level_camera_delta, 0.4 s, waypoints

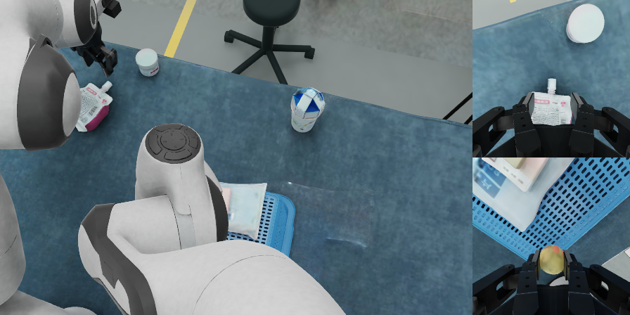R -141 862 234, -19 98 -11, 50 0 -87, 27. L -316 928 658, 1 100 0, 85 -1 -52, 47. Camera 1033, 0 91 42, 100 0 0

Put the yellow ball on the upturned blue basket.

R502532500500499501473 L500555500500506501501
